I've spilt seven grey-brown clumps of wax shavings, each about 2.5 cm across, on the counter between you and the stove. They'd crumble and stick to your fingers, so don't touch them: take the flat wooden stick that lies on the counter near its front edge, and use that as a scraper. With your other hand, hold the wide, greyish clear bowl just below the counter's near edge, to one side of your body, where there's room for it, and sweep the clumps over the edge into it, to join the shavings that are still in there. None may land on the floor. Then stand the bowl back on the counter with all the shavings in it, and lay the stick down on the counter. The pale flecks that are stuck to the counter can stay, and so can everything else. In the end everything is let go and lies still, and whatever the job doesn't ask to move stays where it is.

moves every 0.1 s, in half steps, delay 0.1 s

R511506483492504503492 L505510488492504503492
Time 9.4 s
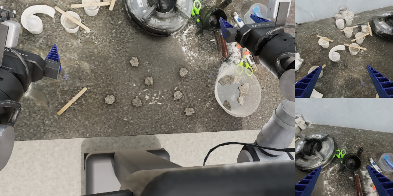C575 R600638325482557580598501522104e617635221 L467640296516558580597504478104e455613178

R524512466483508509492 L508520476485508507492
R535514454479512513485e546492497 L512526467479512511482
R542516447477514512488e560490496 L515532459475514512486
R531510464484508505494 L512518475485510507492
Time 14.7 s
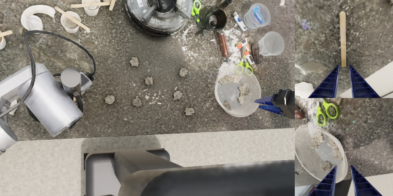C575 R639670266468593519581538454034e663604192 L480683256500600500573500432026e436600213

R496510502
R498508502
R498506502 L498502500
R498508502
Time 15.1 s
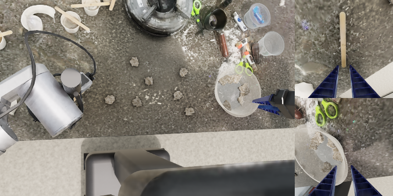C575 R638672266468593519581538454034e662604193 L480683256501600500573500432026e436600213

R496510502
R496510502
R498506502
L500502500
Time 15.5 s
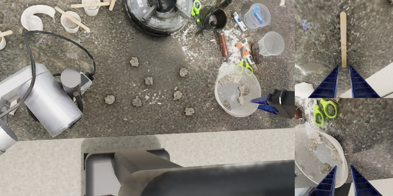C575 R638673266467593519581538454034e662605193 L479683256500600500573500432026e436600213

L500504500
hold
L502502500e499496508
L504504500e499496508
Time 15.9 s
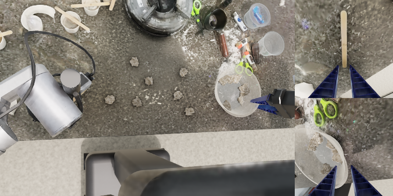C575 R638673266468593519581538454034e662605193 L479683256500600500573500432026e436600213

hold
L500502500
L500502500
L500504500
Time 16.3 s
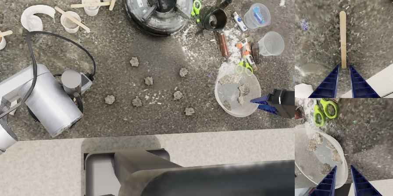C575 R638674266468593519581538454034e662605193 L479684256500600500573500432026e436599214

L500500500
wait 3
R500500500500500500467 L500500500500500500474
R500500500500500500467 L500500500500500500474
R500500500500500500481 L500500500500500500488
L500500500500500500493
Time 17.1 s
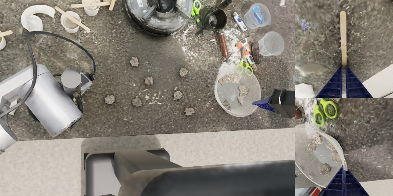C575 R638673267467593519581538455004e662605193 L479684256500600500573500432009e436599214

L500500500500500500492
L500500500500500500492
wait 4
R501476486 L500484500
R502452472 L500466500
R503462450 L510460505
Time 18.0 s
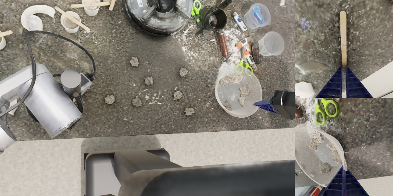C575 R638671265467593519580538454003e661604190 L479682255500600500573500432009e436598214

R502482436500502500499 L520466503502504500492
R499492426 L524470504
R501494428 L536480502500506498492
R501496430500502500499 L548490505500506498492e515516541
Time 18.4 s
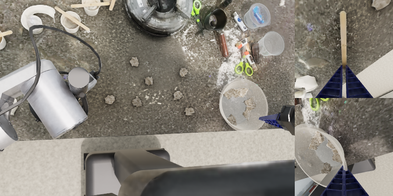C575 R638667251468593519580538453003e658600178 L483675256500600500572500431009e436598217

R501496430 L554494504500506500492e519516549
R499496456500502500499 L534496502500506500492
R499498456 L534498502500508500492
R500498442502502500499 L544498503500508500492
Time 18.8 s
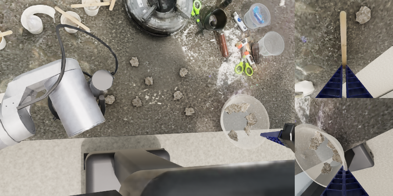C575 R639667239468593519580537452003e650596167 L491674256500600500569500428009e439601225

R501498428e438480444 L554496504502508498492e525510552
R501496454500504500499e458490465 L534496502e509488545
R499496454 L532496502500506500492
R498498440 L542496503500506500492
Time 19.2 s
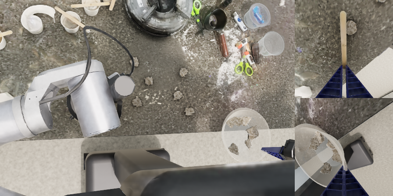C575 R639667227468593520579537451003e640592158 L499674256500600500566500425009e443603233

R501498428498504500499 L552496504500508500492
R501498456 L532498502e519490545
R497510460500506500499 L536498504500504500492e519482551
R490522447502506500499 L544496507500508500492
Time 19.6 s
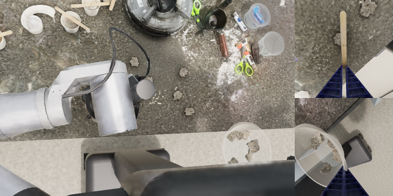C575 R639667216469593520578537450003e631587151 L508673257500600500564500423009e449605241

R488526437500508500499 L554496506500510498492
R481540457500510500499 L553498510500508500492
R476556472498514502499 L557498514500508500492e550490560
R473552482500512502499e484492495 L549498513500508500492e542476559
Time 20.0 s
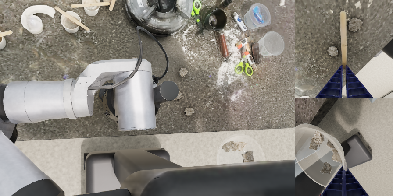C575 R636675205471593522575537445003e620586148 L518673258500600499559499420009e458607249

R473552488502510500499e494486496 L545498519502510502492
R469560484498510502499 L553500522500510500492
R471554490500510502499 L547500519500508500492e545482541
R474554494502510502499 L542500525500508500492e543470545
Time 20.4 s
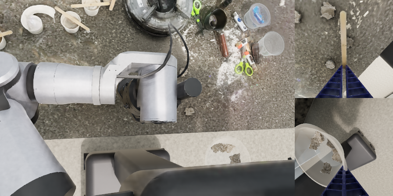C575 R631686202473593524570537439003e616587147 L528673262500600500554500416009e467605259

R472560492500512502499e504504502 L546502535500512500492
R472552494500510502499e518494499 L542502531500510500492
R462540501498508502499 L542504537500508500492
R455536517500510500499 L545504549500510500492e548468533
